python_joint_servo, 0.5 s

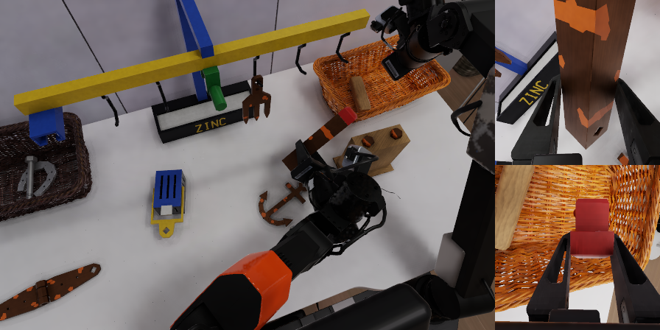R joints -10 122 -117 52 -16 -26, 464 -457 134, 43 -36 -83, 11 -89 44, 30. L joints -70 144 -110 -17 58 27, 348 -175 102, 96 -16 -24, -28 -69 -66, 42. Camera 89 50 655, 43 -16 -89, -34 -94 0
right.servo_j([-0.176, 2.130, -2.041, 0.914, -0.271, -0.459])
right.gripper.move(0.030)
left.servo_j([-1.221, 2.522, -1.916, -0.291, 1.010, 0.472])
left.gripper.move(0.042)

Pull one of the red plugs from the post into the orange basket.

right.servo_j([-0.180, 2.214, -1.754, 0.560, -0.282, -0.450])
right.gripper.move(0.000)
left.servo_j([-1.227, 2.522, -1.916, -0.292, 1.015, 0.472])
left.gripper.move(0.000)
